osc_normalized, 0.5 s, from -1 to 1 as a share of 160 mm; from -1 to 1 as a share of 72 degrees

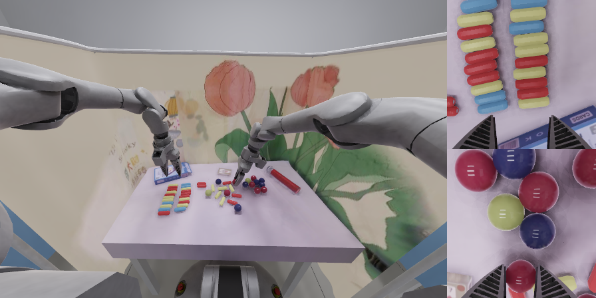R 494 -35 28, 9 29 -95, -100 1 -9, 33. L 453 306 104, 15 1 -99, -2 100 0, 60. Base. Camera -122 25 579, 88 2 -48, 3 -100 1

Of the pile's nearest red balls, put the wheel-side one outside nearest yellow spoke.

[0.001, 0.004, 0.011, 0.000, 0.000, 0.000, 0.19, 0.000, 0.000, 0.000, 0.000, 0.000, 0.000, 0.01, 0.000, 0.000, 0.000]
